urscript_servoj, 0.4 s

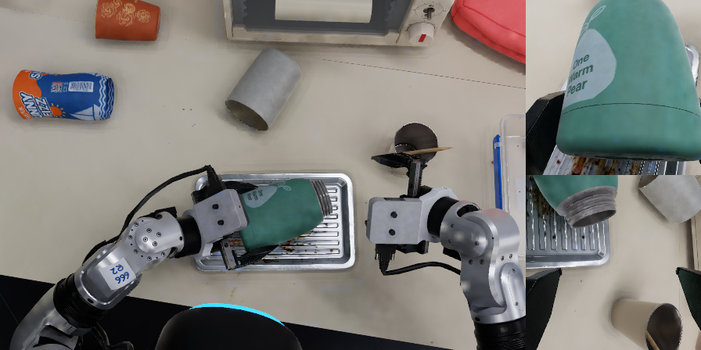R joints -31 -63 7 -12 8 7 68, 294 -135 110, 33 64 -69, 87 9 49, 82. L joints -23 35 -18 -38 -27 55 -20, 248 5 59, 41 -77 -48, -88 -47 1, 78. Camera 86 -23 940, 24 4 -97, 16 -99 0
servoj([-0.5405, -1.0934, 0.1210, -0.2180, 0.1378, 0.1244, 1.1877]) # right
rq_move(0) # right
servoj([-0.4060, 0.6023, -0.3074, -0.6586, -0.4705, 0.9682, -0.3491]) # left
rq_move(12) # left

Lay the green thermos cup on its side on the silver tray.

servoj([-0.5774, -1.1065, 0.1343, -0.1985, 0.1210, 0.1252, 1.2047]) # right
servoj([-0.4215, 0.6129, -0.3218, -0.6264, -0.4645, 0.9578, -0.3697]) # left
rq_move(141) # left
